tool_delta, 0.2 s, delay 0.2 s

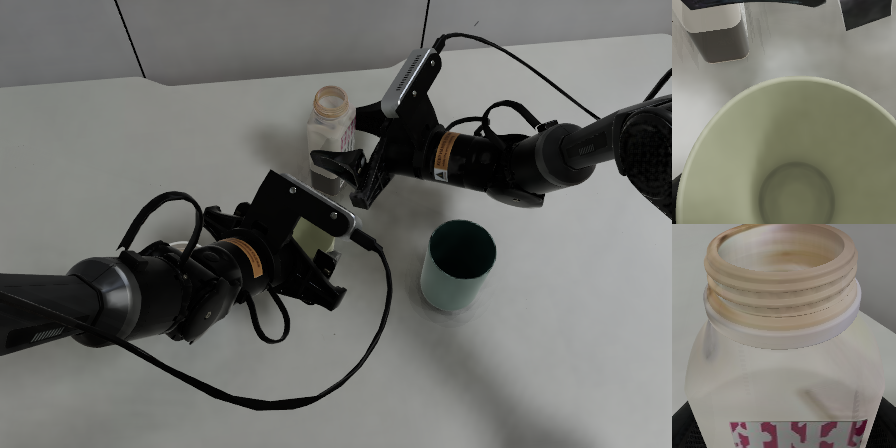R -2 612 456, -87 29 41, 43 2 90, 58. L -36 613 315, 39 73 56, 82 1 -58, 68. Camera 704, 0 88 48, 100 0 0

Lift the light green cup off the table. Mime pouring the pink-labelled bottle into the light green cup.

R512498496500500500494 L507501490500500500495
